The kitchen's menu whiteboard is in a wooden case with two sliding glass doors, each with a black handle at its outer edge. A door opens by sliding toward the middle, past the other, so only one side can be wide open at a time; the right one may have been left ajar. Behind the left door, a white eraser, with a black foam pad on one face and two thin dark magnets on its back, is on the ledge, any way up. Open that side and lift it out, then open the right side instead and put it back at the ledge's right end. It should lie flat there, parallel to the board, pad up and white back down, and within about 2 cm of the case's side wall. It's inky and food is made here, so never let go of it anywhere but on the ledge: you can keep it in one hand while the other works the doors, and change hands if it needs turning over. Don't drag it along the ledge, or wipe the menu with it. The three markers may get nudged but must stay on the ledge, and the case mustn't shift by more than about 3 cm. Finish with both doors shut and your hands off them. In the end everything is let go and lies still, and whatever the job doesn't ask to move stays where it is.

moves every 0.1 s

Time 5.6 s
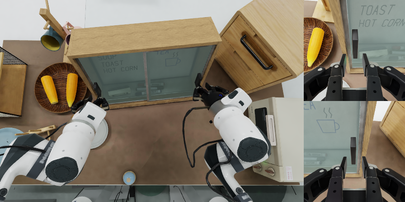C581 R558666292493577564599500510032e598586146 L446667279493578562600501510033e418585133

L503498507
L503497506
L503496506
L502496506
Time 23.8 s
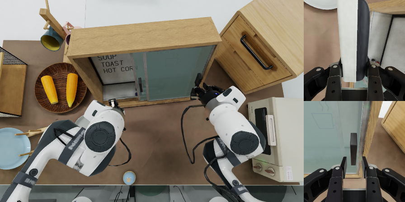C581 R557673294494578562599498511032e598587151 L468682263494597525479475594036e419586145

R495504516503501502500 L486484480503502498490
R496501513503501502500 L489487484502502498490
R496500511503501502500 L491489488502503498490
R496500511503501502500 L492490490502503499490
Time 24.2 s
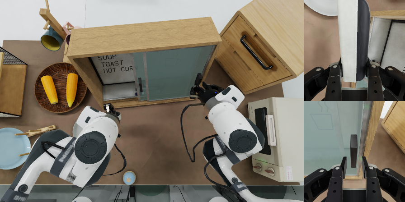C581 R557674295495578562599498511032e598587152 L465679260495597526479474594036e419585138

R496501510502501502500 L493491490501503499490
R497502509 L494491491
R498502507 L494491490
R500501505 L495492491
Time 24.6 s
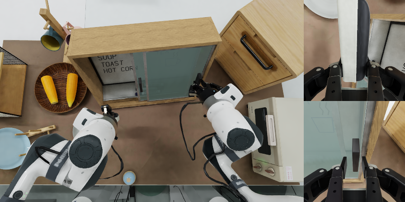C581 R556674297494577563599500510032e598588155 L463677258495596526480473594036e418585135

R501500502 L497493492
R502499500 L498494493
R501498499 L499496494
R500499498 L499496495
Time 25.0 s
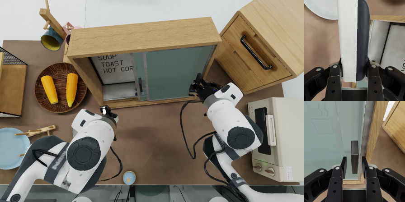C581 R556674298494577564600500510032e598588155 L462676257495596526480473594036e418585133

R500499498 L500497495
R500499498 L499497496
R500499498 L499497497
R500499498 L499498499
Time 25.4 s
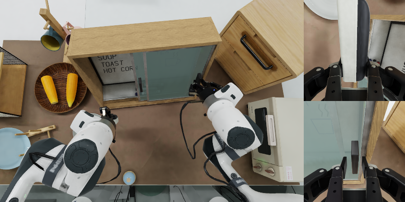C581 R556674298494577564600500510032e598588155 L462675256496596526481473595036e418585132

R500499498
R501499498
R501499498
R501499498
R501499498 L501501501
R501500498 L501501501
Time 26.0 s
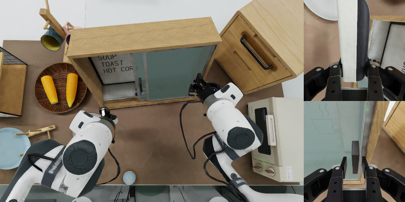C581 R556674298493577564599500510032e598588155 L462675256496596527481473594036e418585131

R501500498 L501501501
R501501498 L501501501
R501501498 L501501501
R501501498 L501501501
R495501497500500500487 L501501501
R489501496500500500487 L501501501
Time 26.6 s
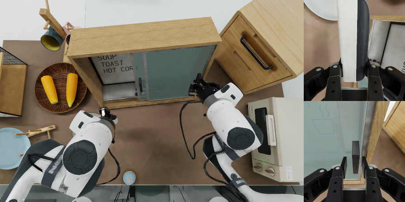C581 R556674298493577564599500510032e598588155 L462675256496596527481473594036e418585131

R476501495500500500488 L501501501
R464501495
R452501494
R444500495
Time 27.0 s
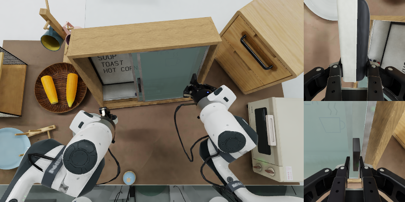C581 R549674296495577564600499510020e597588155 L462676256496596526481473595036e418585131

R450501498
R445502499
R442502501 L501499501
R448503502 L501499501
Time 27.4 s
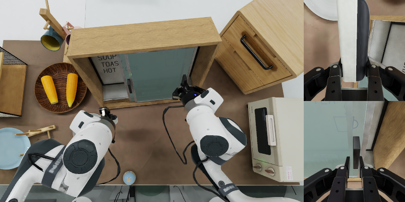C581 R538673293495577564600498509020e595589156 L462676256496596526481473595036e418585131

R444503502 L501499501
R440503502 L501499501
R447503503
R442503502 L506497499503504500490
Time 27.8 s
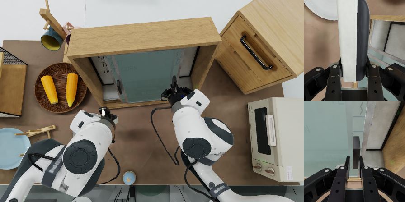C581 R527673292495577564600498509020e593590159 L462675256496596527482473594036e418585131

R439503502 L510495497505508500490
R446503503 L510496495505508500490
R442503502 L514494490506513501490
R439503502 L517491486508517501490
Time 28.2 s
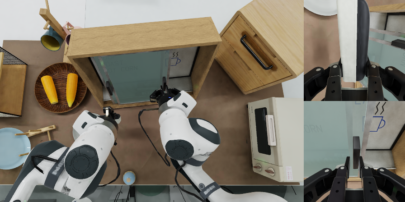C581 R516673291496577564600498509020e590591162 L466674257500595532491468594036e418585130

R449503503 L513491486507514501490
R460503505 L513490484508515501490
R471503506 L514489484510518501490
R480503507 L518488483511521501490
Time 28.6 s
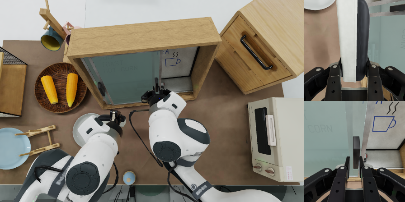C581 R509673290495577563600499510020e588593164 L473671255506592539507460592036e418585125

R483504507 L519487481512522501490
R485498503501499502513 L519487481512523501490
R488492498501499502513 L518487481512523500490
R491484491501499501512 L518487481511523500490
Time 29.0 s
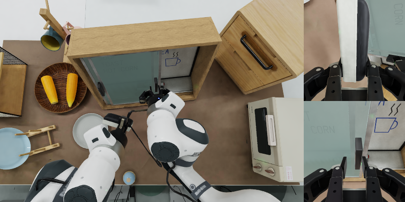C581 R507672290494577564599499510032e587593164 L480667252516586548527450582036e416586120

R496479485 L519487482511523501490
R499473477496496503540 L520488482511524501490
R499468470493492505540 L521488482512524501490
R503470469489488506540 L521488482511524500490
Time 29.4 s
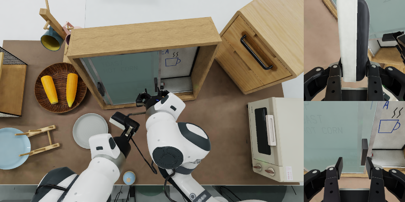C581 R504666287490578562599503513047e588591161 L487664250526581552544442569036e413586117

R507474472487484507531 L521489482511523500490
R508479476486482508517 L521489482511524500490
R508482479485481508505 L522489482511524500490
R506483479485481508500 L520490483510522500490
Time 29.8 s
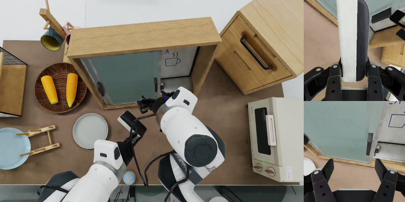C581 R505657279472585545594516529078e591588153 L495659246540574554559434547036e407585118

R503482479485481508500 L519491484509520500490
R500478480485480509500 L512495486506513500490
R499476482485480510500 L506498489503508500490
R499475484485480511500 L502500491501504500490
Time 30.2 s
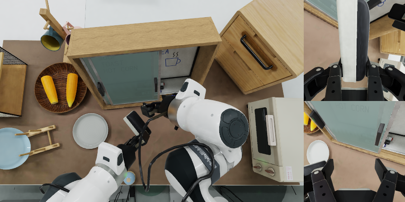C581 R505651272458588524586530541078e592588152 L498658244546571553564432535036e404585120

R499475485485480511500 L500500492
R498476487485480511500 L500500492
R496477490485481512500 L500500492
R495478492485481513500 L500500493
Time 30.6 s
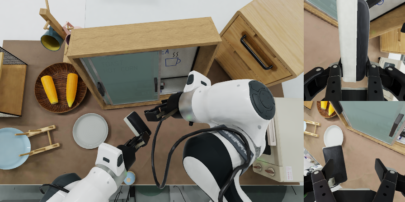C581 R505644264448585501574545550078e593589155 L498658243547571552565432534036e403585120

R495478494484481513500 L500500495
R490484492484481513500 L500500497
R485489491485482513500
R485495496489486511500
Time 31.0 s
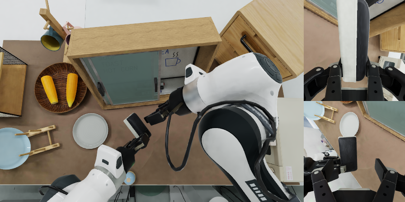C581 R503640259442578478560559554078e594592164 L498658242547571552565432534036e402586119

R485502500494491508500
R486505502497495506500
R487506501498497505500
R488506501499498504500
